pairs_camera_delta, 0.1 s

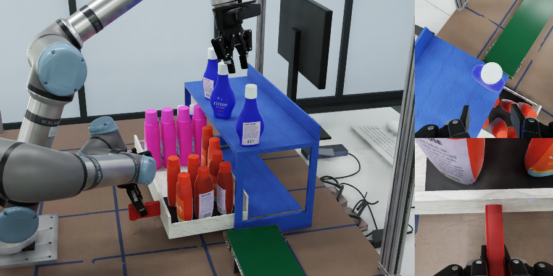R -196 220 1715, 30 82 48, 27 41 -87, 18. L 84 -193 1552, 20 95 24, -69 31 -65, 51. Camera 1005, 0 -90 -43

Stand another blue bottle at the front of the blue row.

R: position x=+1 y=-4 z=-1 rotation rx=+0.3 ry=+0.1 rz=-0.2 grip=-17 | L: position x=+28 y=+14 z=-30 rotation rx=+1.3 ry=+3.1 rz=+2.6 grip=-1
